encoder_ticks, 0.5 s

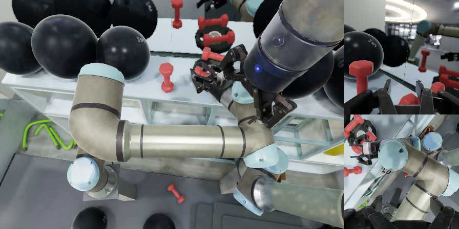R joints 140 -113 59 -44 -90 -66, 28 -124 1268, 8 10 -99, -88 -46 -11, 87. L joints -3 -67 72 -25 -33 12, 332 -105 1022, 87 46 -18, 48 -87 10, 50. Camera -172 19 1629, 46 -1 -89, -7 -100 -2
3644,768,2714,1546,1024,1292,87,2014,1287,2868,1759,1670,2187,50

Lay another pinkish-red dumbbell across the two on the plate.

3644,768,2714,1546,1024,1292,88,1925,1133,3142,1677,1604,2207,50
